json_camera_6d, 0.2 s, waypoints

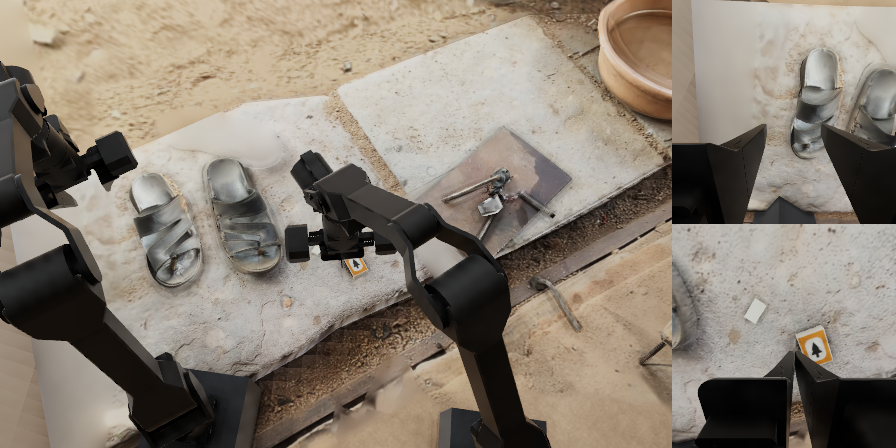R 9 57 919, 0 42 91, 100 -9 4, 0. L -393 -48 810, -4 34 94, 87 -45 20, 50. Camera 905, 0 -42 -91
{"right": {"position": [0.009, 0.057, 0.919], "rotation": [-0.093, -0.902, 0.421, 0.996, -0.086, 0.037], "gripper": 0.000}, "left": {"position": [-0.393, -0.048, 0.810], "rotation": [-0.493, -0.826, 0.273, 0.869, -0.453, 0.200], "gripper": 0.050}}

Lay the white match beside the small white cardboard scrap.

{"right": {"position": [-0.038, 0.080, 0.940], "rotation": [-0.079, -0.901, 0.426, 0.997, -0.073, 0.030], "gripper": 0.000}, "left": {"position": [-0.393, -0.048, 0.809], "rotation": [-0.495, -0.822, 0.282, 0.868, -0.456, 0.195], "gripper": 0.050}}
